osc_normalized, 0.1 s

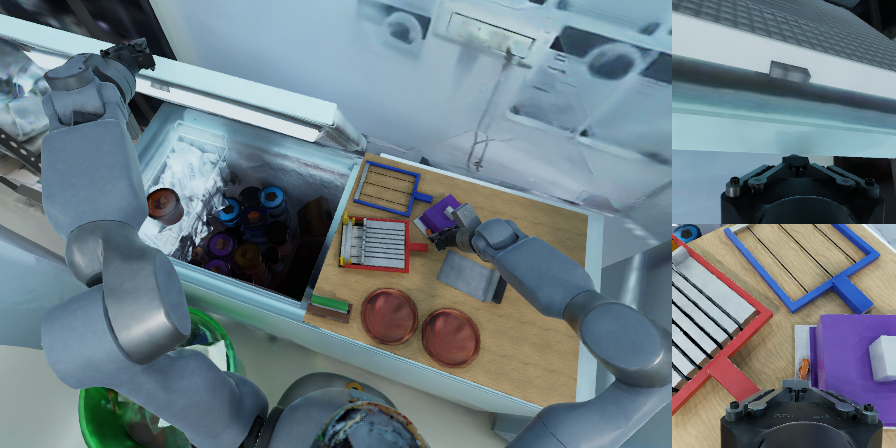R 597 -72 39, 27 38 -89, 81 -58 0, 0. L 595 643 535, 85 38 -35, -41 91 1, 0. Camera 104 57 1068, 39 14 -91, 33 -95 0

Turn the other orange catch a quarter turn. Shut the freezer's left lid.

[0.006, -0.009, 0.000, 0.000, 0.000, 0.000, 1.00, -0.062, -0.001, -0.040, -0.004, 0.018, -0.007, 1.00]
